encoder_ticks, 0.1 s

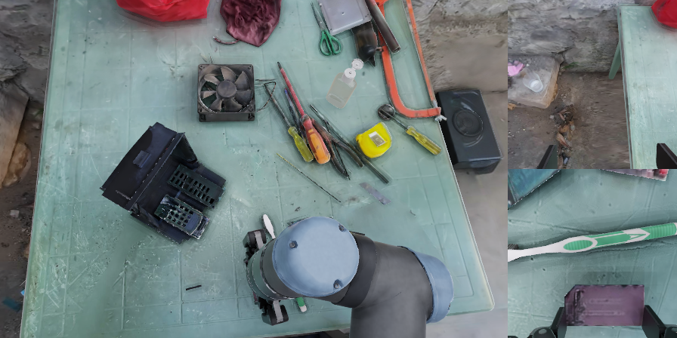R joints -17 -98 -134 -30 94 154, 239 -51 33, -3 15 -99, -99 -14 1, 70. L joints -45 -52 -111 -86 70 41, 371 476 421, 48 -2 -88, -1 -100 2, 87. Camera 218 -12 692, 33 -9 -94, -11 -99 5
1851,934,518,1712,3117,3804,70,1531,1452,781,1070,2842,2514,87

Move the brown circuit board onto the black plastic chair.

1855,881,514,1781,3123,3801,30,1531,1452,781,1070,2842,2514,87
